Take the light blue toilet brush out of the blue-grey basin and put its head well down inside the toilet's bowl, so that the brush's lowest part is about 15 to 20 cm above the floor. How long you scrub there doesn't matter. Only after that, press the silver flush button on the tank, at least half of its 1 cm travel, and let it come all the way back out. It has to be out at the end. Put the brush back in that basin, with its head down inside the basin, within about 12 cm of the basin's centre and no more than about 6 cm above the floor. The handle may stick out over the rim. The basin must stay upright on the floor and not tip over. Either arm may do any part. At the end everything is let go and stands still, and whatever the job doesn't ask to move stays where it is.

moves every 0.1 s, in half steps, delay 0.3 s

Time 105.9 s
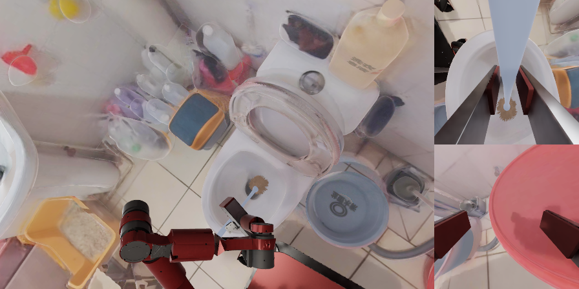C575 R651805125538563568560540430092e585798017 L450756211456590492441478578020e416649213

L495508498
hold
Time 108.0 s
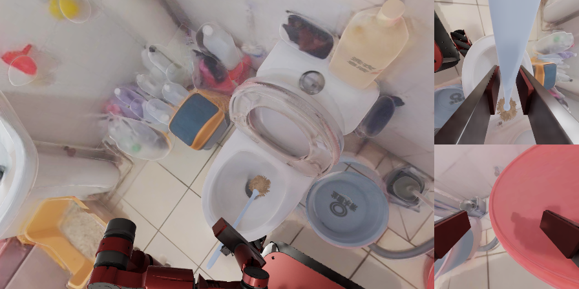C575 R651805125538563568560540430092e585798017 L455729202465592515437464569020e410633198

L570518440498520488490e555496489
L513504486
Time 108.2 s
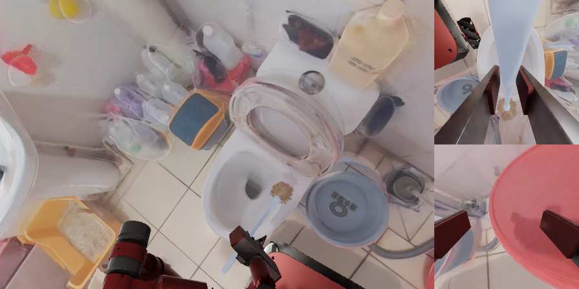C575 R651805125538563568560540430092e585798017 L474731194478595523443468576020e421630196

hold
hold
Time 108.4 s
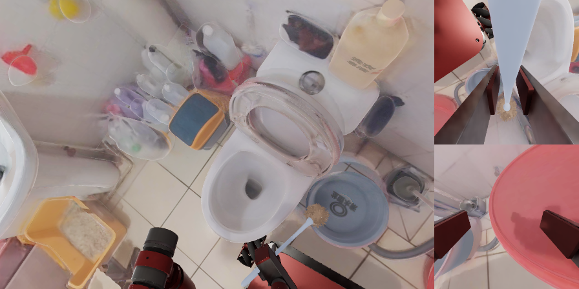C575 R651805125538563568560540430092e585798017 L488734183489596524451473583020e432629194

hold
L511510503497500499490e510506506
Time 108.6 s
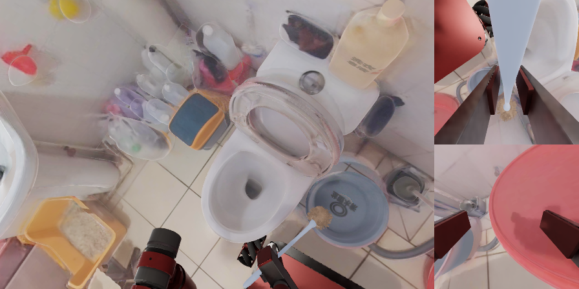C575 R651805125538563568560540430092e585798017 L489735183490596525451474583020e433629194

L545538508490498499490e538522520
L585580518482494496490e575546534
L614624530478494493490e604572546
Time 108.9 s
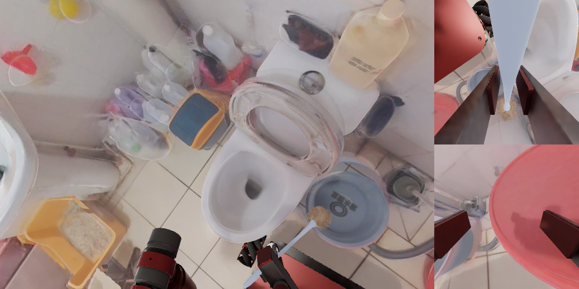C575 R651805125538563568560540430092e585798017 L490735183490597524451474583020e434629194

L627664543479494491490e622600550
L626704553484498491490e633626544
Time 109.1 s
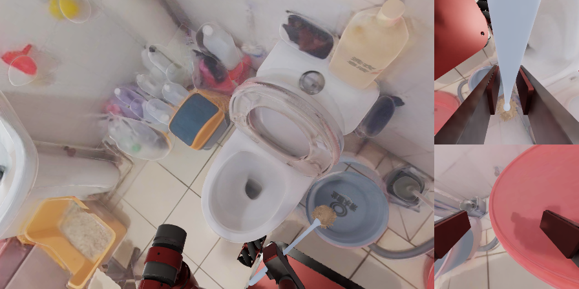C575 R651805125538563568560540430092e585798017 L496740184491598520449479583020e439632197

L609732555489504492490e636648534
L587744548494510492490e626662519
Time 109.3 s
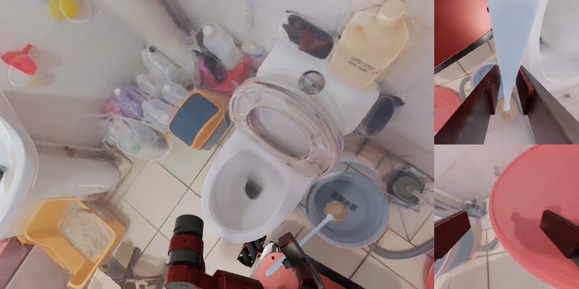C575 R651805125538563568560540430092e585798017 L509754188494599512446487583020e450641202

L564742534498516492490e612666501
L544722515501522493490e593658487
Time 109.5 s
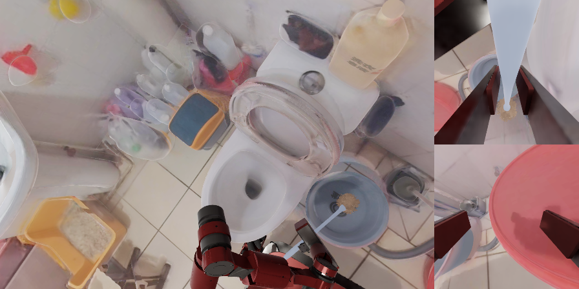C575 R651805125538563568560540430092e585798017 L523777195499600506446494584020e464654206

L530686497502524495490e572636477
L518638488500520496490e550604475
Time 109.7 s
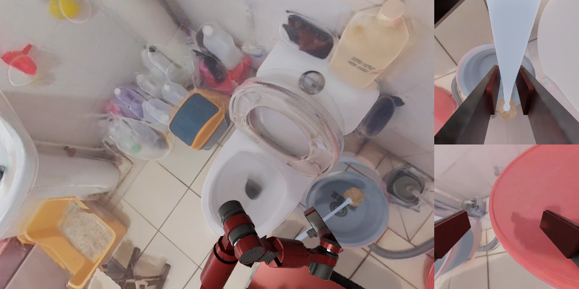C575 R651805125538563568560540430092e585798017 L532802200502600505449497586020e477671208

L509580488501514497490e529562482
L503530494e510522493
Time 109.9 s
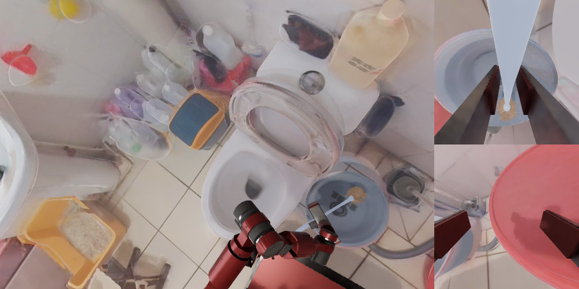C575 R651805125538563568560540430092e585798017 L536824202505600506456497590020e486687206

L501506497
hold
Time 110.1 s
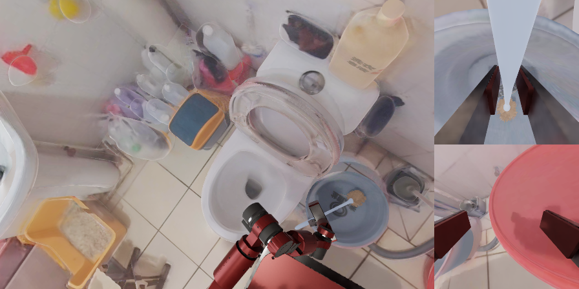C575 R651805125538563568560540430092e585798017 L537839200507600505463498593020e491697204

hold
hold
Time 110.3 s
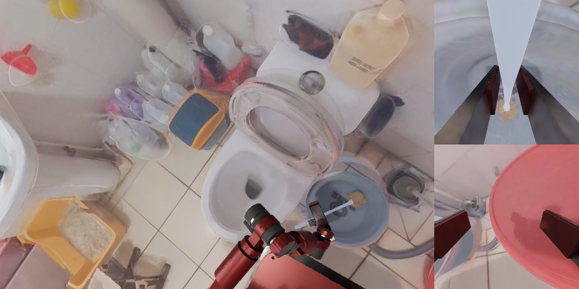C575 R651805125538563568560540430092e585798017 L538839200507600505464498593020e492699203

L500502500500500500540
L500504500500500500540
L500502500500500500540
L500502500500500500533
